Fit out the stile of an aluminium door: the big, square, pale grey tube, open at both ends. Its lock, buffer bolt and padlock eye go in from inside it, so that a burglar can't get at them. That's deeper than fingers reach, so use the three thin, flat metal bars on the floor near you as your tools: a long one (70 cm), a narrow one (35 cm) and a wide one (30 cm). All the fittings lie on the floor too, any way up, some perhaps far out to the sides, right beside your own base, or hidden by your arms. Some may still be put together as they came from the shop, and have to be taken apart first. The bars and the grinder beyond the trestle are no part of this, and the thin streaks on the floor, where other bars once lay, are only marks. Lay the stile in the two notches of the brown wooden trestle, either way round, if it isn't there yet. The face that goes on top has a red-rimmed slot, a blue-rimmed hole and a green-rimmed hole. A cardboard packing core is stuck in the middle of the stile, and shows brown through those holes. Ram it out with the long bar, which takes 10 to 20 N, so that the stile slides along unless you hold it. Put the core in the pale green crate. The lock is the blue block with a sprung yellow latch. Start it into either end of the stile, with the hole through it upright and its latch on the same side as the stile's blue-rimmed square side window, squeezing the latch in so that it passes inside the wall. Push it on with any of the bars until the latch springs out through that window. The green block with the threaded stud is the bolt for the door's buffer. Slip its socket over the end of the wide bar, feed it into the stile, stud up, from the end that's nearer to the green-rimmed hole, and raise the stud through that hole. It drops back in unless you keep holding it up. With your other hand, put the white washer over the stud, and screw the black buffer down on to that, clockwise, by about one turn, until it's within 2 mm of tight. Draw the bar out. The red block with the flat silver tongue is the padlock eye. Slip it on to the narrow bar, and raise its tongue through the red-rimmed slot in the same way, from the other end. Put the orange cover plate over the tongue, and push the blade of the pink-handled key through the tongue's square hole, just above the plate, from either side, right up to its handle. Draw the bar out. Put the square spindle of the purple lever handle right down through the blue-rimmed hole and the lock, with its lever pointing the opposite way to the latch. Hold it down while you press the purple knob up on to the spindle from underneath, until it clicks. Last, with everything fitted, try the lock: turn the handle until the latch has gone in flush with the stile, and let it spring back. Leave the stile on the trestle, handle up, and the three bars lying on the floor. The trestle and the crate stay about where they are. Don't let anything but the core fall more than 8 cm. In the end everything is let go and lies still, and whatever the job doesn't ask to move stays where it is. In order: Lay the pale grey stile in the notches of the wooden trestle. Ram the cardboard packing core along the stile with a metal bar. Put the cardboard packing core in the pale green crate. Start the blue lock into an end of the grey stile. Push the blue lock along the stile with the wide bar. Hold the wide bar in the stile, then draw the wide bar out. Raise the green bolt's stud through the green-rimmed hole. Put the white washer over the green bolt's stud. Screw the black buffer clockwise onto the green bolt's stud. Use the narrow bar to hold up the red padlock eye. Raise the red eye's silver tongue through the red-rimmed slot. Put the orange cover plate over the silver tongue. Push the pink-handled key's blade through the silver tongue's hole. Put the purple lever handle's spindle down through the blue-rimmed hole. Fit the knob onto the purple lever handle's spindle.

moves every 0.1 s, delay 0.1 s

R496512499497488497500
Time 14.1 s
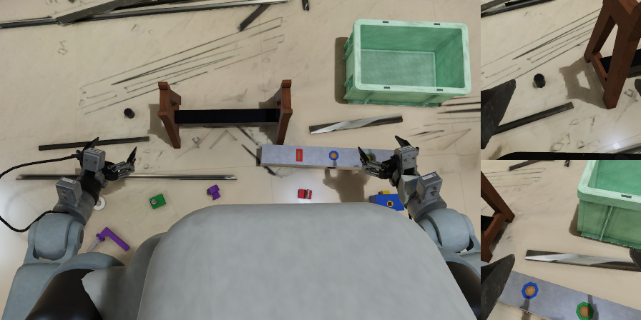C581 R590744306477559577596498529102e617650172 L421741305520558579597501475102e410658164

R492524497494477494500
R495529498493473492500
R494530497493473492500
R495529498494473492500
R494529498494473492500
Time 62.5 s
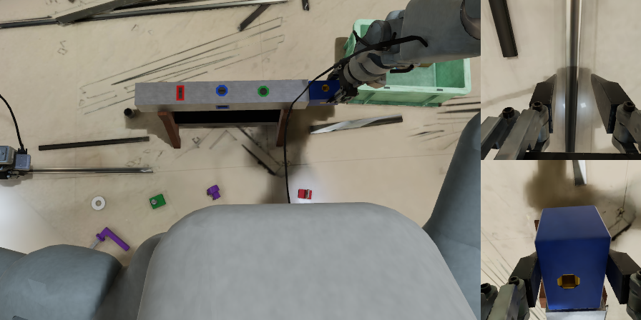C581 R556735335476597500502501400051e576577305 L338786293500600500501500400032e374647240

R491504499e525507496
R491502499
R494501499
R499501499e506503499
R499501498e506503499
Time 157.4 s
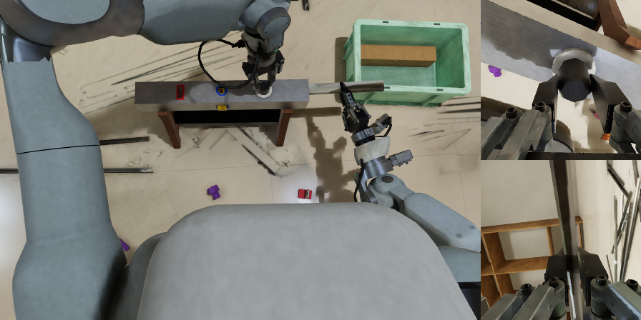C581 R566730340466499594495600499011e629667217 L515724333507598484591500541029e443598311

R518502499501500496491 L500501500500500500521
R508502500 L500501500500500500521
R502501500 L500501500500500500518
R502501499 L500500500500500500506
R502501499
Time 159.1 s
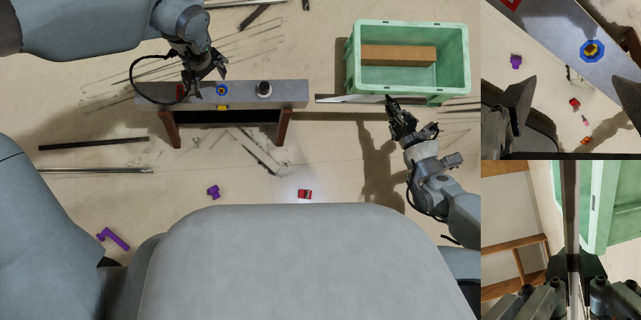C581 R600748338471525592497596473010e636656217 L484715329514598489573497568069e413587298

R504543492481503502491e492511493 L442500489500483499500
R505542492481504502491 L443501490500484499500
R505543492481504502491 L444504490499484499500
R505542493482504502491e488519500 L444507492499484498500e466502461
R504544492483503502491e483525499 L444513493499484498500e471505464
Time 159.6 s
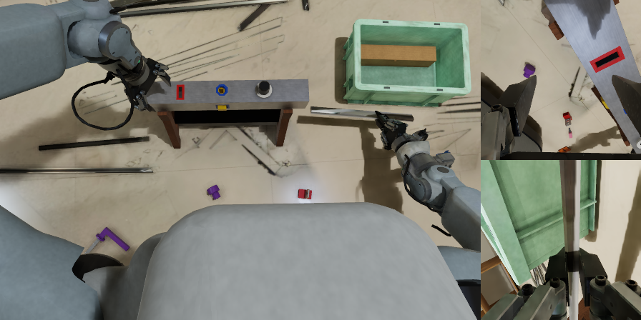C581 R601774332474558577492578438010e633661217 L452716323519598494548496588069e388587276

R506542494483504502491 L443518493499484499500
R508532498490503501491 L443526494499485499500
R505522502e482522501 L444531495500485498500
R503520497e482520496 L445538496499486498500
R504515497 L448543494498487499500e496513498
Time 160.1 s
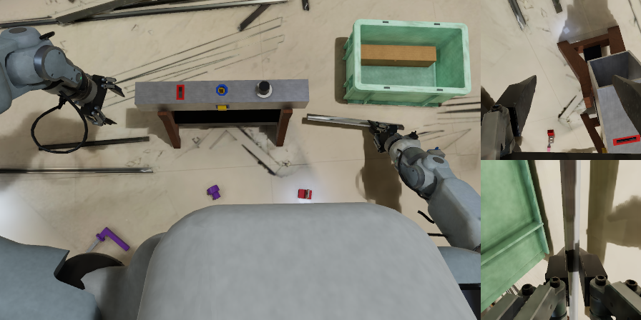C581 R601791331475571566489566425010e625672218 L424728319523597499523495597069e377594261

R506508498 L450548496498488499500e502513510
R503504500 L451551494498489500500
R501503500e493507497 L453554495498490500500
R501503499e492507495 L458555495498492500500
R503502498 L462555497498493501500
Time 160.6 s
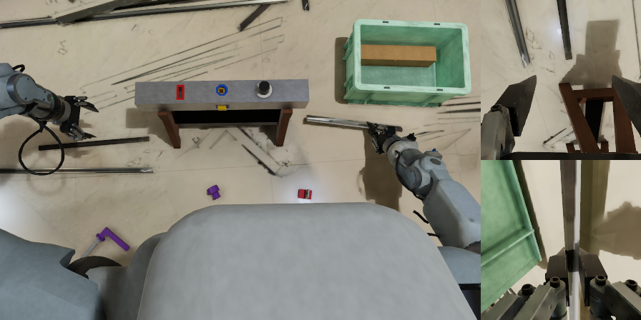C581 R602794331475571566488566426010e622676217 L402752317526597502504497600069e377605265

R504502498 L466553497498494500500
R502502498 L471547497499495500500
R501502498 L473541497499495501500
R501502498 L480532498499497501500
R501502498e495504496 L483526500500498501500
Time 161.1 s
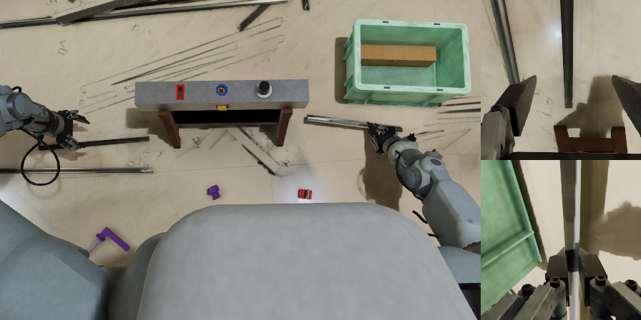C581 R602794330476571566488566425010e621677216 L388776315526597502495499600069e382621274

R501501498e494505496 L489517500
L492511499499499500500
L497504501
L499501501e498503497
hold
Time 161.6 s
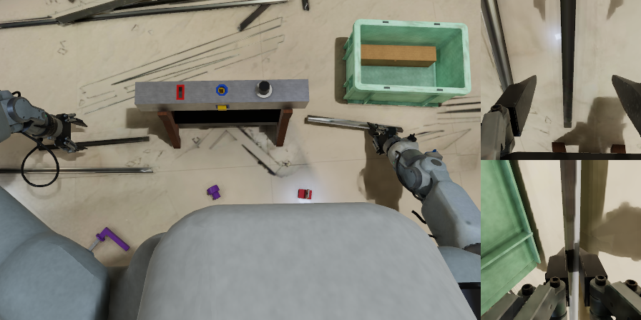C581 R602794330476571566488565425010e619678215 L384782315526597502493500600069e384629277

hold
L499500498
L498500498
L499501499
hold
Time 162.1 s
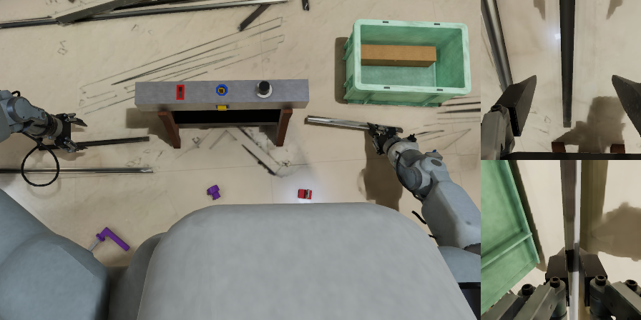C581 R602795330476571566488565425010e619678215 L384782315526597502493500600069e384629276

hold
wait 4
R500500500499500500514
R500500500499500500509
R501499502500500500507
R502499501
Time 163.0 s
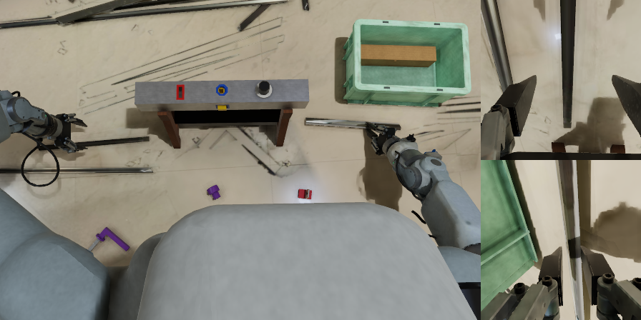C581 R602795330475572565488565425018e619678215 L384782315526597502493500600069e384629276

R503500501
R503500501
R506486488 L504518499500499500470
R510472475501499499500 L508535497500499500470
R505477474504492495540 L508535494500501500479
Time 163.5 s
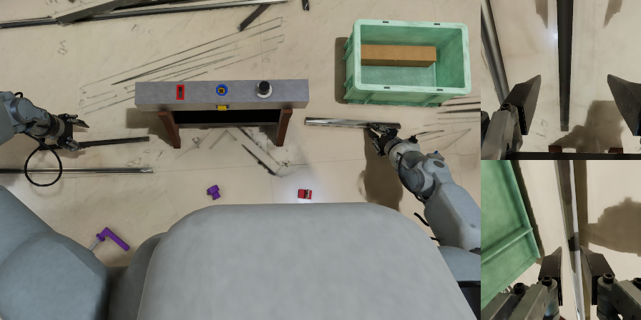C581 R603791327475571566488565425018e621675213 L385787316526596503492499600053e385632277

R494489479507487493540 L503526497500500501494
R488497483508485494540e502494492 L500517501
R489502484507485493534e500497495 L501513501
R493503486507486493523 L500508500
R491502486508485493511 L500505500e499507495
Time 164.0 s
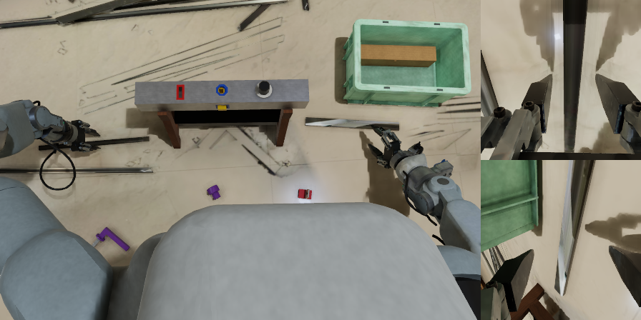C581 R600785319466565569513575436075e626668207 L388797314526597502492500600040e390643279

R493503485508485493500 L500503501e497505495
R492503486507485493500 L498502501
R490502484509482491500 L496501499
R488500483513478489500 L496501499
R487502480513476488500 L497501499500500501461
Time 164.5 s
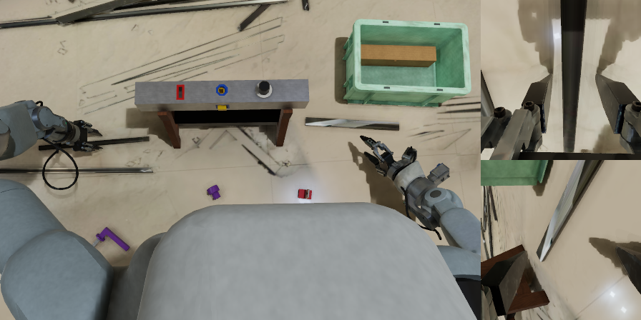C581 R593785311453557567541581459082e627667209 L389799315526596503492499600040e390645278

R488503481513477488500 L497501499500500501461
R488501482513477489500 L497501500500500501472
R487502481513476489500 L498501499500500500487
R488501482513476488500 L499501499500500500487
R488501483513477488500 L499501498500500500487
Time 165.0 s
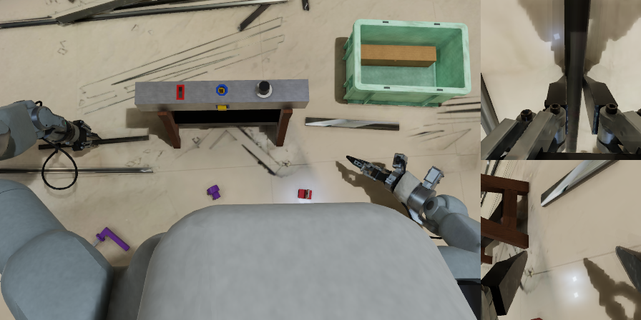C581 R585785300435552556566575505082e629667213 L388799315526597503492499600014e390645278

R487500483513477489500e502499505 L499501498
R486500482513476489500e502499505 L499501498
R487499484514477489500 L499501498e496501495
R485498484514476489500 L499501498e495501494
R484498483514476489500 L499501498
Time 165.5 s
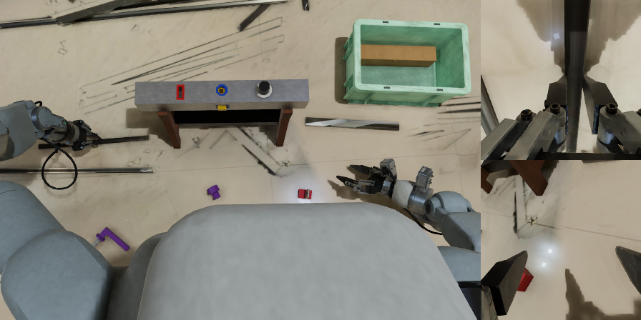C581 R578786290425555538566554552082e630666217 L388799315526596503493499600014e390645277

R484498484514476489500 L499501498
R483498483513476489500 L498501498
R482497484514475490500 L498500498
R483497485513476491500 L499501498
R484497485512479491500 L499501498
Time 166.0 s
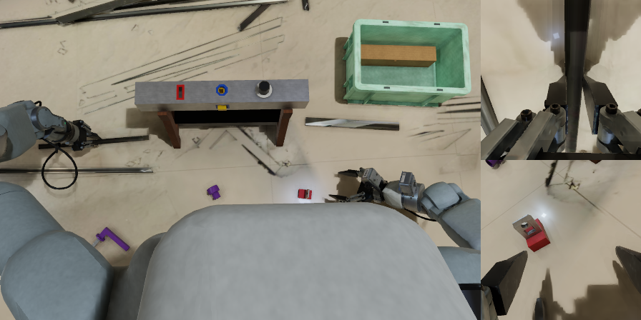C581 R570786280424562518541524588082e634661220 L388799315526596503492499600014e390646277

R486497487511482492500 L498500498
R486496488509484494500 L498500498
R489497490507487495500 L499501498
R492497493506490496500 L499501498
R495499495503493497500 L498500498
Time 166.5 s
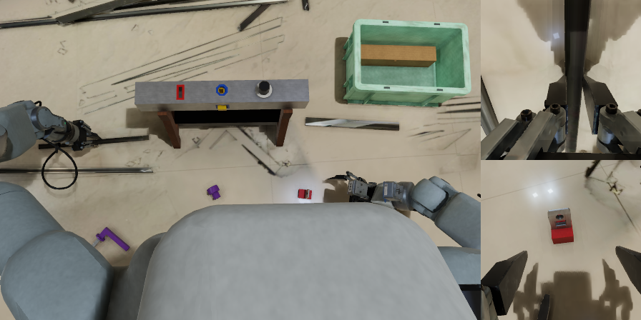C581 R564786274429570508515504599082e636658221 L388799315526596503492499600014e390646277

R498499496502496498500 L498500498
L499501498
Re499501497 L499501498
R501501498e498502497 L499500498
L498500498
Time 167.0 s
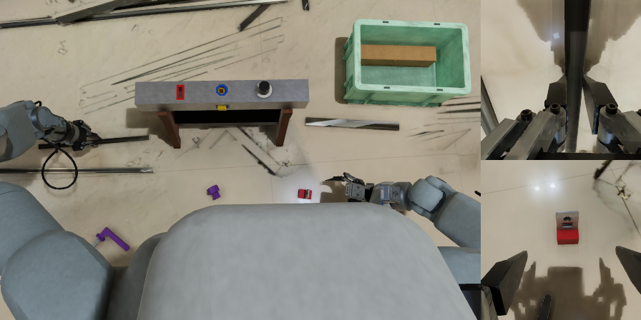C581 R563785273430571507510500599082e637657221 L388799315526596503492499600014e390646276

L499501498
L499501498
L498500498e497500496
L498500498
L499501498
L499501498
